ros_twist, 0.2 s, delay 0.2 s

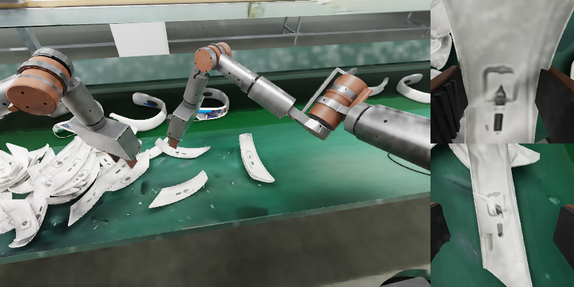R 681 15 76, 13 33 -93, 89 -45 -3, 72. L 570 164 114, 15 -10 -98, -55 -84 0, 44. Base. Head -10 43. Camera 149 -15 532, 72 -13 -68, -18 -98 0

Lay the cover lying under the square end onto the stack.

right_twist: {linear: {x: 0.000, y: 0.040, z: -0.035}, angular: {x: -0.01, y: -0.04, z: 0.23}}
right_gripper: {position: 0.072}
left_twist: {linear: {x: 0.000, y: 0.000, z: 0.000}, angular: {x: 0.00, y: 0.00, z: 0.00}}
left_gripper: {position: 0.041}
cmd_vel: {linear: {x: 0.000, y: 0.000}, angular: {z: 0.00}}
head: {pan: 0.00, tilt: 0.00}
